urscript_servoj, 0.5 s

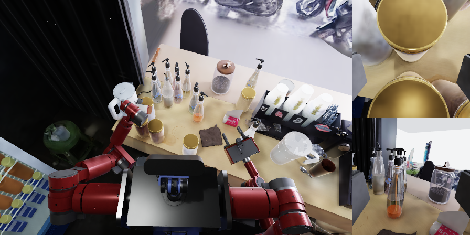R joints 75 -93 75 109 -76 12 -117, 368 -284 249, 90 42 15, 40 -91 12, 78. L joints -125 -113 128 -97 11 112 -28, 530 211 208, 50 -9 -86, -17 -99 0, 78. Camera -128 -8 1232, 51 1 -86, 3 -100 0
servoj([1.3024, -1.6213, 1.3062, 1.8982, -1.3203, 0.2063, -2.0364]) # right
rq_move(0) # right
servoj([-2.1880, -1.9657, 2.2276, -1.6951, 0.1962, 1.9543, -0.4812]) # left
rq_move(0) # left

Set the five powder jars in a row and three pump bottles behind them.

servoj([1.6046, -1.6411, 1.2683, 1.8060, -1.6661, 0.5445, -1.5363]) # right
